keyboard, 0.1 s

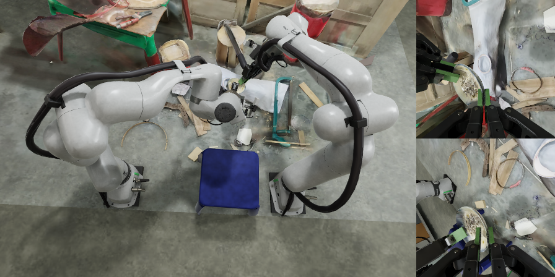R 176 955 640, -58 73 -37, 61 69 40, 15. L 129 957 573, 18 74 65, -25 67 -70, 6. Camera 1274, 2 94 35, 100 -2 0

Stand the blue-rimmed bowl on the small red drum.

L> x5
